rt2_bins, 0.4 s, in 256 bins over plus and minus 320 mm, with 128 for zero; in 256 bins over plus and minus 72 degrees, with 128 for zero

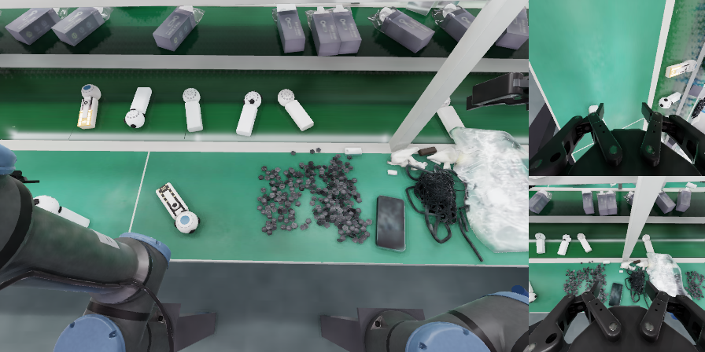R 377 -363 416, 47 -1 -88, 0 -100 1, 88. L 328 622 105, 46 -18 -87, 89 1 46, 74. Camera 77 0 752, 44 2 -90, 2 -100 -1

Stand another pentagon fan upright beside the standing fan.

0 128 128 128 128 128 128 0 189 124 124 164 134 72 40
